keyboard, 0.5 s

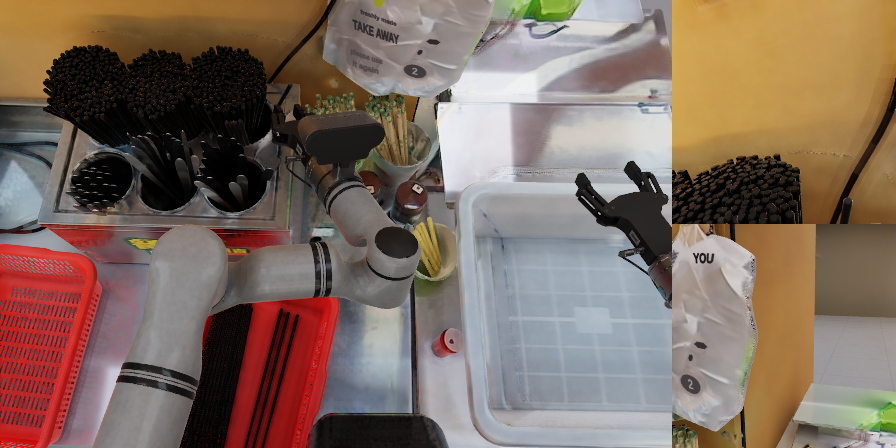R 374 637 303, -22 29 93, 97 -1 24, 66. L -72 669 426, -41 38 83, 89 37 27, 25. Camera 975, 0 94 35, 100 0 0

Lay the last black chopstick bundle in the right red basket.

L> d1 f4 w14 i2 q2
